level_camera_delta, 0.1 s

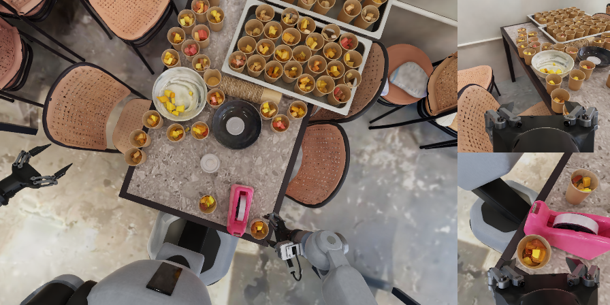R 134 944 -232, -40 92 -2, -18 -6 98, 88. L -522 790 32, 53 59 61, 75 1 -66, 90. Camera 1053, 0 100 5, 100 0 0

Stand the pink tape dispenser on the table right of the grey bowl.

R485481522509460484501
